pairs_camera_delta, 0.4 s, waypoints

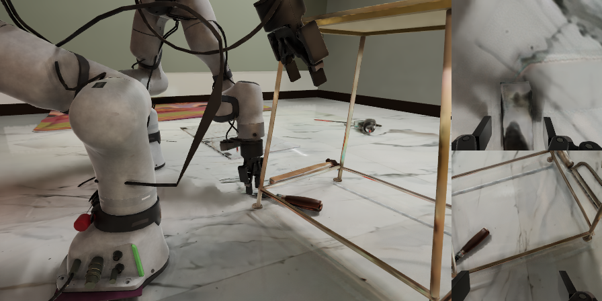R 156 -130 513, 46 80 40, 23 33 -92, 88. L 95 128 919, 7 98 20, 59 -20 78, 56. Camera 431, 0 -95 -31

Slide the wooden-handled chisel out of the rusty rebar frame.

L: position x=+3 y=+7 z=+1 rotation rx=-0.3 ry=+0.1 rz=+0.3 grip=-1
